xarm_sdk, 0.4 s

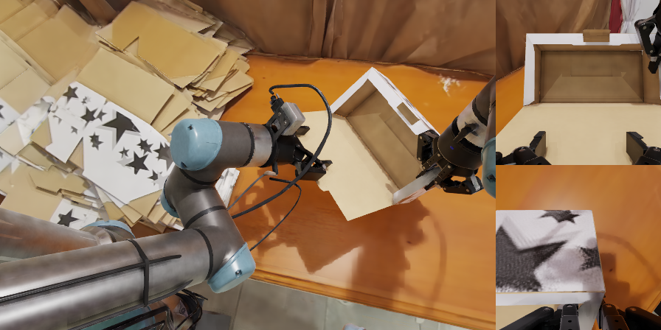R 386 -230 213, -1 2 -100, -81 -58 0, 21. L 416 -7 227, 47 -61 -64, -80 -60 -3, 88. Camera 75 13 772, 44 19 -88, 22 -97 -10
right.set_servo_cartesian([386.2, -230.1, 213.1, -179.9, 1.5, -54.4])
right.set_gripper_position(206)
left.set_servo_cartesian([416.3, -7.5, 227.4, -177.6, -50.3, -55.3])
left.set_gripper_position(850)

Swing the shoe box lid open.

right.set_servo_cartesian([386.1, -230.0, 213.1, -180.0, 1.5, -54.4])
right.set_gripper_position(2)
left.set_servo_cartesian([414.6, -3.2, 194.3, -177.3, -54.1, -55.9])
